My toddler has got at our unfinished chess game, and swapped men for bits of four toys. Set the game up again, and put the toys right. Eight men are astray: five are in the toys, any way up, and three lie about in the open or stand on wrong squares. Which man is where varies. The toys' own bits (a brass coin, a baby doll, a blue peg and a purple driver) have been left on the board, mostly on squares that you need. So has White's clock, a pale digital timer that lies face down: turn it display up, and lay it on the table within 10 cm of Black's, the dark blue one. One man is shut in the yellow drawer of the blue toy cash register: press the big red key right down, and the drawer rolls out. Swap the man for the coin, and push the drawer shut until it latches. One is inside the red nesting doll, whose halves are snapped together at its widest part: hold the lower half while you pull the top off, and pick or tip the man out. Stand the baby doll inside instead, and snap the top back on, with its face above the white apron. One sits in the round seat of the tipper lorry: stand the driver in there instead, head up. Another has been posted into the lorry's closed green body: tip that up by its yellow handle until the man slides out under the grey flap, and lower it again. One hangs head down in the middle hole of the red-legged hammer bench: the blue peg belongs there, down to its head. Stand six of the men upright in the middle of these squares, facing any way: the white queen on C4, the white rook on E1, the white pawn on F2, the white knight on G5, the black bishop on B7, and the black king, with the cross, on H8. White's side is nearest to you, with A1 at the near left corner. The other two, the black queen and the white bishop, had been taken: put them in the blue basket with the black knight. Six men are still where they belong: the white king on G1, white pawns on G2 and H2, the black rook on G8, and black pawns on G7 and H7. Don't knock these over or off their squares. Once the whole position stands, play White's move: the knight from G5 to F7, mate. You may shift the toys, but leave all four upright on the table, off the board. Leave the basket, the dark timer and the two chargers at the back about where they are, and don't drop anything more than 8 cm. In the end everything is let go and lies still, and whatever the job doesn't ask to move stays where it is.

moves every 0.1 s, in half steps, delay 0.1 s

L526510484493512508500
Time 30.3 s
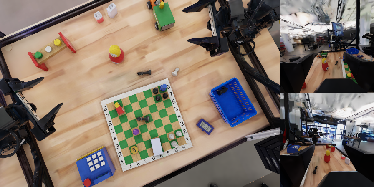C584 R529619312402487483484490598080 L439619267582488555557514419080

L549518467483522516500
L560520458480526520500
L561520459481524522500
L539514474489516514500
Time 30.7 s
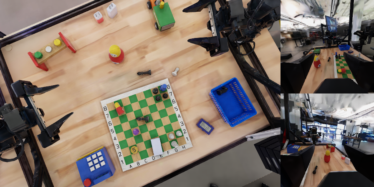C584 R529619312402487483484490598080 L449623259591505541541510409080

L539514474488514517500
L549520467486516522500
L541514470488514517500
L542516472489512518500
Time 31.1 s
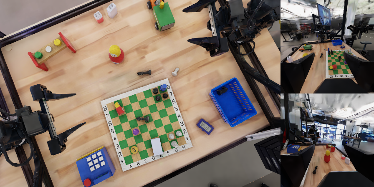C584 R529619312402487483484490598080 L458627254593521531530506405080

L552522465487514524500
L543516469491512519500
L544520471490510522500
L551520466489512525500
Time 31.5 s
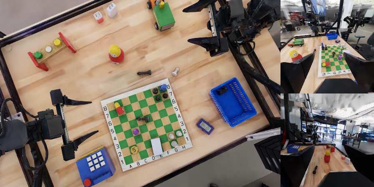C584 R529619312402487483484490598080 L466631248590537522522503403080

L545516469489510520500
L543518469490508522500
L552522463491508528500
L544518467493508523500
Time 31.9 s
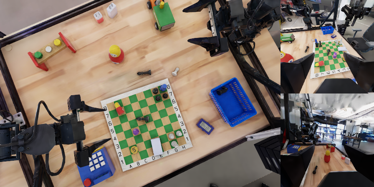C584 R529619312402487483484490598080 L476636241584554512515499401080

L545518469493506523500
L552520463493506527500
L544516467494504525500
L545518469495502527500
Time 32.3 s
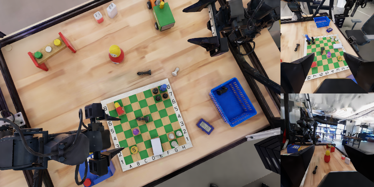C584 R529619312402487483484490598080 L485640234573568506512496401080

L552522465494502531500
L541518470496504524500
L540520471496502526500
L549522467496500530500
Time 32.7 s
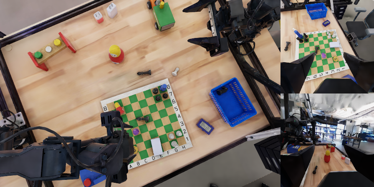C584 R529619312402487483484490598080 L493644229559580503511496401080

L538516472498500525500
L532516479498498521500
L530518480499498522500
L529518478501500522500
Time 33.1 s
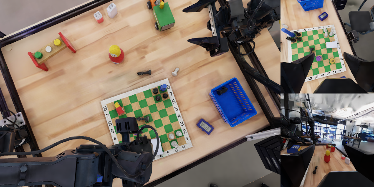C584 R529619312402487483484490598080 L501648224544590502513496401080

L521512484500500515500
L516512491500498515500
L513514494500496515500
L510512493500498511500
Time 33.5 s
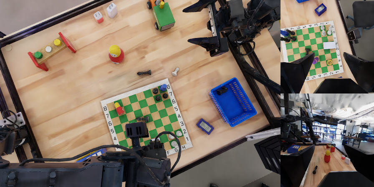C584 R529619312402487483484490598080 L504651222533594503515498401080

L507510497500498509500
L506508495500498509500
L505508496501498508500
L505508496501498506500
